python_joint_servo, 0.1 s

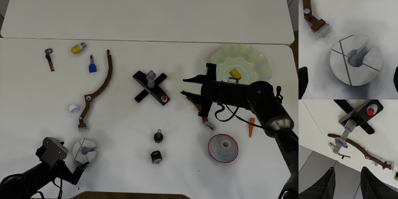R joints 8 108 -75 62 45 52, 430 -101 186, 37 69 -63, -89 7 -45, 27. L joints -4 75 -8 58 -19 -34, 225 232 62, 55 -32 -77, -51 -86 -1, 98. Camera 106 -16 863, 38 3 -93, 9 -100 0
right.servo_j([0.139, 1.891, -1.304, 1.086, 0.789, 0.900])
right.gripper.move(0.027)
left.servo_j([-0.072, 1.316, -0.140, 1.011, -0.332, -0.599])
left.gripper.move(0.098)

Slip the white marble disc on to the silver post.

right.gripper.move(0.028)
left.servo_j([-0.075, 1.325, -0.131, 1.025, -0.349, -0.612])
left.gripper.move(0.099)
